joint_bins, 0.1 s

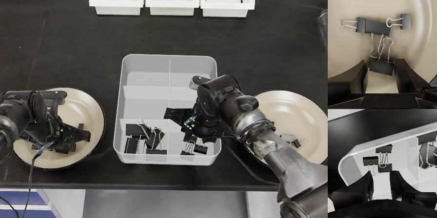R joints 30 128 -109 3 65 44, 426 -54 73, 18 11 -98, 24 96 15, 23. L joints -4 113 -77 -7 51 3, 403 258 46, 14 -10 -98, -5 -99 10, 33. Camera 3 18 853, 53 1 -84, 2 -100 1

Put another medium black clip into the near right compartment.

116 121 139 127 127 114 68 128 126 125 128 133 126 78
